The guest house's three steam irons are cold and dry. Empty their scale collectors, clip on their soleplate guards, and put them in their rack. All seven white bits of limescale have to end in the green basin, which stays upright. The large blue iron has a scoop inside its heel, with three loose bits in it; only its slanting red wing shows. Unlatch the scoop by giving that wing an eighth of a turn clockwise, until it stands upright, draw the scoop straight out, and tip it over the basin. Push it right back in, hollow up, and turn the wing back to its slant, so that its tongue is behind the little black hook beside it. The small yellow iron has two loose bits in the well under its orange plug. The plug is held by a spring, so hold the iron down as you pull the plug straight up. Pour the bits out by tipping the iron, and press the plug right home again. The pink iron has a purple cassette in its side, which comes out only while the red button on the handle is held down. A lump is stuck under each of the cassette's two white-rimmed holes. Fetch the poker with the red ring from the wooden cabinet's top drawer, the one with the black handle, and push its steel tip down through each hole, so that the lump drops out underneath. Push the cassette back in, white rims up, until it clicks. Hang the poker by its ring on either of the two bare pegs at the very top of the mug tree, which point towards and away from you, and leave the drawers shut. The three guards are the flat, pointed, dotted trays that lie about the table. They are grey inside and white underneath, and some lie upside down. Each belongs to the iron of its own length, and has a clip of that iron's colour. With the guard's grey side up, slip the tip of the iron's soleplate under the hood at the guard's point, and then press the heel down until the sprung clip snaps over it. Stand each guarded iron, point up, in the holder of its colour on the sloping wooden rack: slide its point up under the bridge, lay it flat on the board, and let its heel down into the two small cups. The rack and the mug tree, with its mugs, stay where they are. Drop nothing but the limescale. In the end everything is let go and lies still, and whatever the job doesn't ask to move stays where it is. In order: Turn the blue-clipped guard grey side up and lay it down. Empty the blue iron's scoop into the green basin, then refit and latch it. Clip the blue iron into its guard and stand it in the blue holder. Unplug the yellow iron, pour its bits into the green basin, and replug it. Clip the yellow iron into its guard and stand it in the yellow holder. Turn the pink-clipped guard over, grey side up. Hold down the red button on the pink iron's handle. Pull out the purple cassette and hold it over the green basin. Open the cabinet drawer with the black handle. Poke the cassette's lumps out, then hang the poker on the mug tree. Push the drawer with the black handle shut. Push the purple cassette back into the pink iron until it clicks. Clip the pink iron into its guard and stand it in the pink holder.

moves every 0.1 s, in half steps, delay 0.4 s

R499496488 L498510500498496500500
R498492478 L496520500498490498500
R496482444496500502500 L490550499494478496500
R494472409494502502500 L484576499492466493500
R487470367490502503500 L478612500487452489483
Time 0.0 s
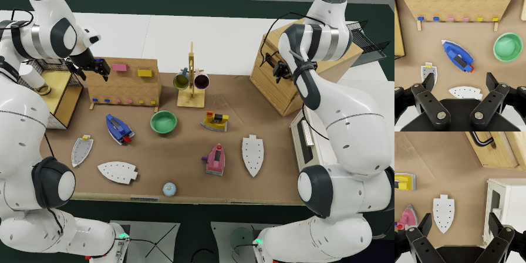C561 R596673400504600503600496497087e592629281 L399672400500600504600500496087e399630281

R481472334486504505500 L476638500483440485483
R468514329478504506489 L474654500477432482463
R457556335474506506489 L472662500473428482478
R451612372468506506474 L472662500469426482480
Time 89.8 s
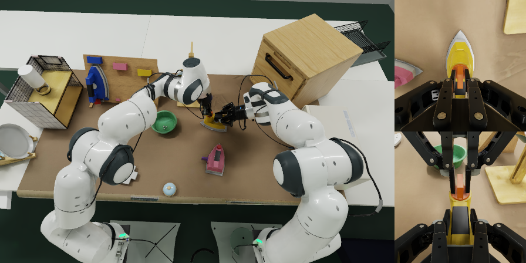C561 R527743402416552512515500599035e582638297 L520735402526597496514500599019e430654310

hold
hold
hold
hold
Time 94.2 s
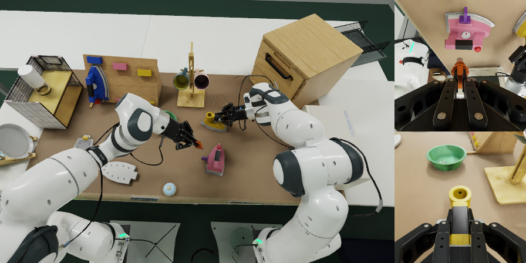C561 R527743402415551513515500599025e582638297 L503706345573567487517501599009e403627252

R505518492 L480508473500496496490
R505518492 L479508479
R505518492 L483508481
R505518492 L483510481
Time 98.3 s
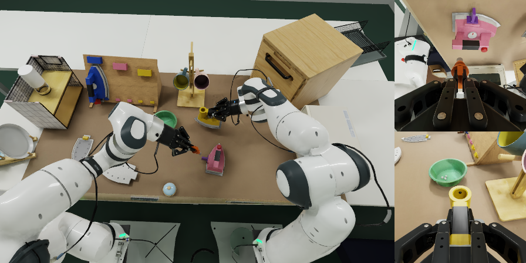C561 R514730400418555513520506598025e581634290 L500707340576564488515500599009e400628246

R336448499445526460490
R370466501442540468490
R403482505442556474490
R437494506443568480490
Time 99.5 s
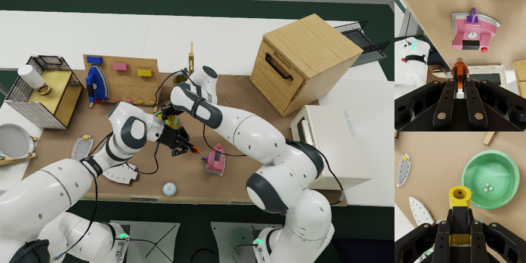C561 R464723387443582494576555534025e561642292 L500707340576564488515500599009e400628246

R466516522440564528490
R476516526442556534490
R482516525443550536490
R489506521447540536490
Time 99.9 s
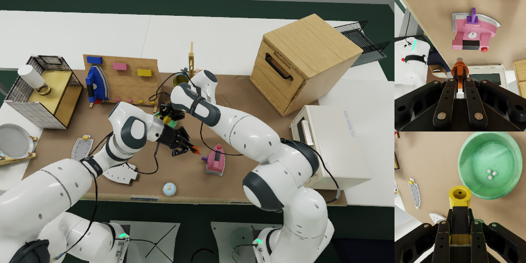C561 R460727387437577490577562488025e559644294 L500707340576564488515500599009e400628246

R491496517451532537490
R491486513453526539490
R491480509453520541490
R493476510455516543490
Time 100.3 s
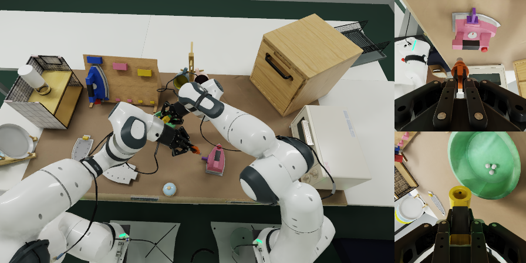C561 R458733390423563490559564451025e559647299 L500707340576564488515500599009e400628246

R495476510457512543490
R497476510459510543490
R499476510463508544490
R497474510467506540490
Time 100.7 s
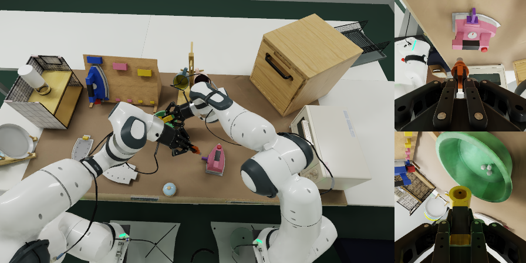C561 R459737393412546490539560430025e561651304 L500707340576564488515500599009e400628246

R495474508471504536490
R492470505480500529490
R490468503484500523490
R486464503491498517490
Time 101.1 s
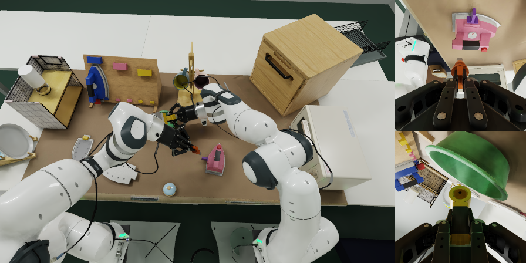C561 R461738395404526489523551417025e564655310 L500707340576564488515500599009e400628246

R484462503493498514490
R484464503495498510490
R484464503497496510490
R486466503497496510490
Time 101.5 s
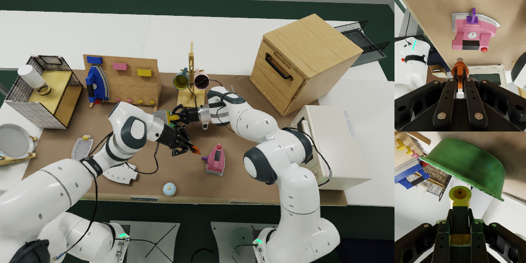C561 R462739396402515490516545412025e566658314 L500707340576564488515500599009e400628246

R488472503495498508490
R494484504496500504490
R496494502
hold
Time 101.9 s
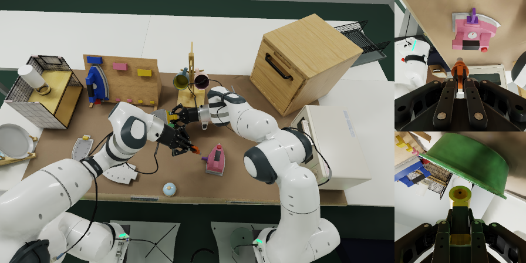C561 R462737396401512489515545412025e566659314 L500707340576564488515500599009e400628246

hold
hold
hold
hold
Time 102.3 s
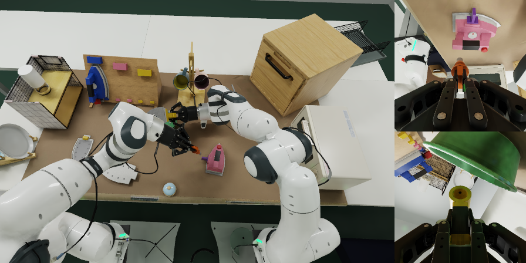C561 R460735396401510489514544412025e567659314 L500707340576564488515500599009e400628246

hold
R498496498504498496490
R498494496509498491490
R493488489520496477490
R487484483531492464490
R484474477543488451490
R484464473554484444490
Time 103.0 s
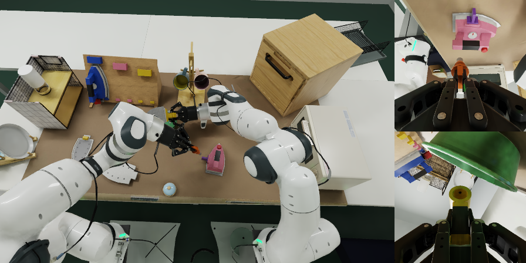C561 R460734396401510489514544411025e566659314 L500707340576564488515500599009e400628246

R492456471560478442490
R500454474566474442490
R509456479568468447490
R513458483568466449490
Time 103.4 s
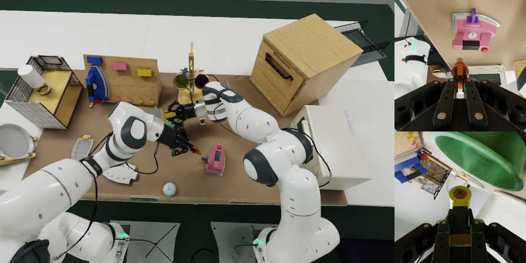C561 R458733395404524486525553419025e565656311 L500707340576564488515500599009e400628246

R517460487568464450490
R517460491570464451490
R544460503573456461490
R569460517576448469490
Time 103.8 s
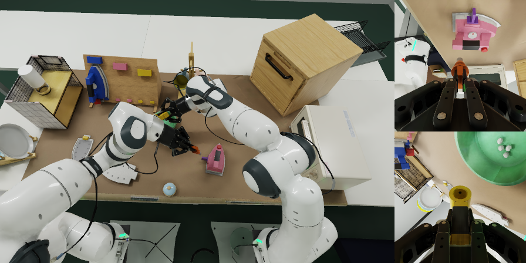C561 R456726390417553483552564444025e562649302 L500707340576564488515500599009e400628246

R602468531579438483490
R626476541581432491490
R636488537582430500490
R640496532582428504490
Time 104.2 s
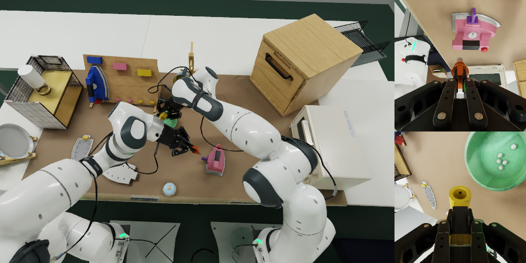C561 R457721388434574487575563479025e561644296 L500707340576564488515500599009e400628246

R637502525584428508490
R627506519583430514490
R619510514585434520490
R611514512583438522490
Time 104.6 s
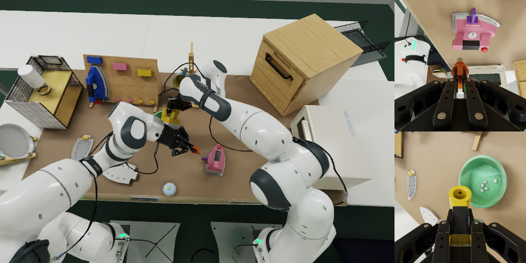C561 R472718394439579496575560527025e565640293 L500707340576564488515500599009e400628246

R584510504565456514490
R584514506567460517490
R580516507569460519490
R566512505559468516490
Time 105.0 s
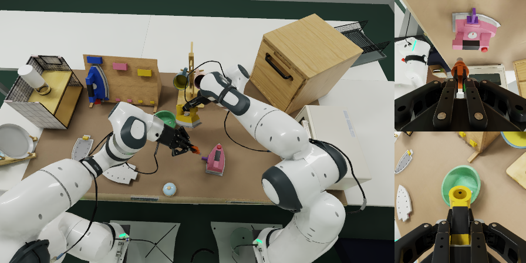C561 R490721400432574503553547571025e573637291 L500707340576564488515500599009e400628246

R572522505559472518490
R570528505561470520490
R554546500549474515490
R540566499535482510490
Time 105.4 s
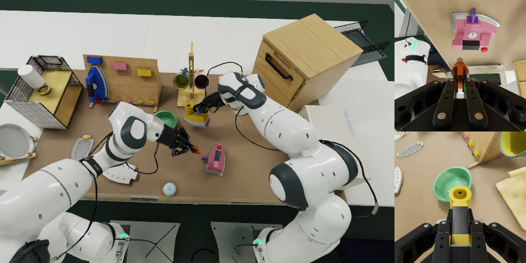C561 R500724402424565507534530589025e577636291 L500707340576564488515500599009e400628246

R520570497522488503490
R504568496514492501490
R500552496510494499490
R502538498510496499490
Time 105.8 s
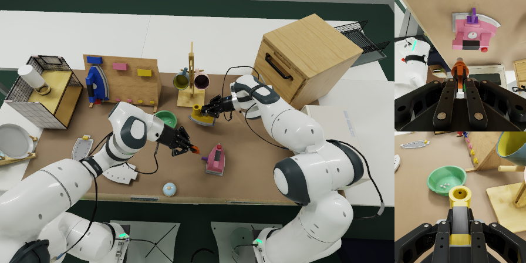C561 R511730404416553513519507598025e581636294 L500707340576564488515500599009e400628246

R506524502510498499490
R508516505510498499490
R510512505510498497490
R510512505510498497490
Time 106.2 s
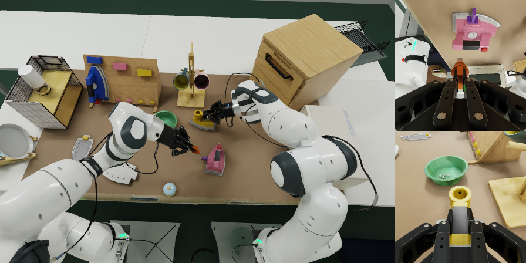C561 R511740403415551512516505599025e580639298 L500707340576564488515500599009e400628246

R510512505510498497490
R510512505510498497490
R510512503508498497490
R510512503508498497490
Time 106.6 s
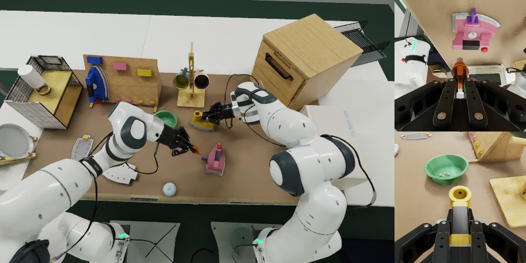C561 R511742403414550512516504599025e580640300 L500707340576564488515500599009e400628246

R510510503506500496490
R510510503504500496490
R508508503
R506508500
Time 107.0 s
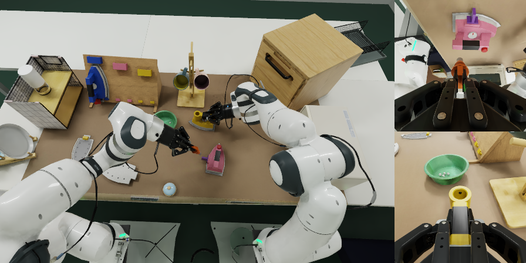C561 R511742403414550512515503599025e580640300 L500707340576564488515500599009e400628246

R504508500
R504508498
R504508498
R504508498 L501502510500500502490
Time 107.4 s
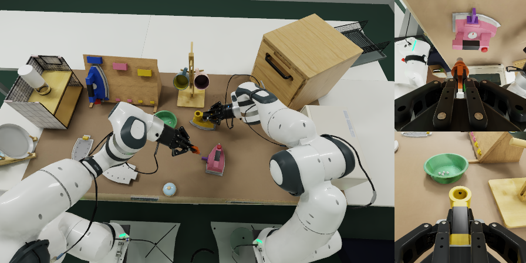C561 R512742404414550512515500599025e580640300 L500707340576564488515500599009e400628246

R504508498 L500502522502500506490
R504508498 L504506552503498514490
R504508498 L510506583504498522490
R504508498 L520508622504498530490
R504508498 L530514650506498534490
R504508498 L537518669506498536490
R504508498 L542522675506498536490
